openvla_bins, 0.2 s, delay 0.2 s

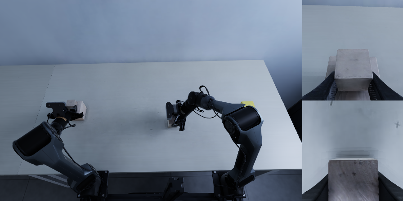R 117 107 966, -35 52 78, -2 -84 55, 49. L -407 38 937, 0 -47 88, 100 -3 -1, 39. Camera 911, -2 -53 -85

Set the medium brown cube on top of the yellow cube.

148 118 118 130 140 147 89 128 128 128 128 128 128 164
